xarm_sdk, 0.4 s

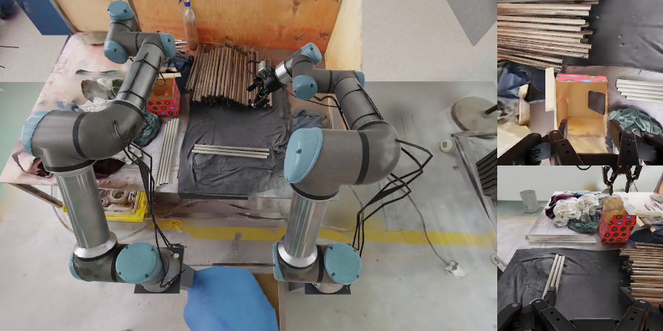R 630 -19 233, 0 71 -71, 100 0 0, 86. L 778 402 226, 12 1 -99, -99 -7 -12, 61. Camera -108 -29 1061, 46 1 -89, 0 -100 -1
right.set_servo_cartesian([629.7, -19.2, 233.0, -179.8, -44.9, 90.0])
right.set_gripper_position(839)
left.set_servo_cartesian([778.5, 401.6, 225.8, -172.9, 0.2, -85.8])
left.set_gripper_position(596)

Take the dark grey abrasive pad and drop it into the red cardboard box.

right.set_servo_cartesian([629.8, -19.2, 233.0, -179.9, -44.9, 90.0])
right.set_gripper_position(843)
left.set_servo_cartesian([778.5, 401.4, 227.4, -172.9, 0.2, -85.8])
left.set_gripper_position(599)
